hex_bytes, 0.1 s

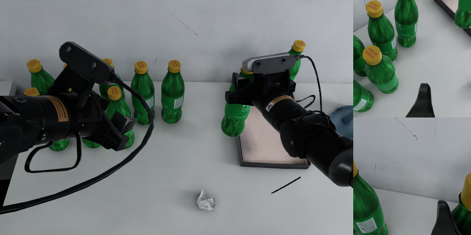R 172 478 435, -23 40 89, 97 1 25, 37. L -80 401 275, 43 72 55, 79 0 -61, 53. Camera 721, 4 83 56, 100 -5 0

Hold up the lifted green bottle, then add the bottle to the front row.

7E86E374D8B58087C8FFF80785E7AC7CF8018377D0
